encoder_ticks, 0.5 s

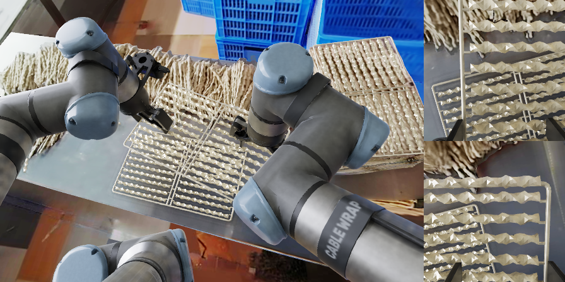R joints -31 -87 -119 -60 91 75, 343 13 158, 2 6 -100, -28 -96 -7, 88. L joints -66 -72 -130 -68 84 40, 371 296 159, 5 -8 -100, -28 -96 6, 88. Camera 73 0 757, 41 20 -89, 22 -97 -11
1698,1061,694,1365,3082,2899,88,1299,1231,570,1278,3009,2501,88

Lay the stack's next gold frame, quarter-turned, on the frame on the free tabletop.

1724,1026,713,1384,3087,2876,87,1374,1278,526,1267,3005,2530,88
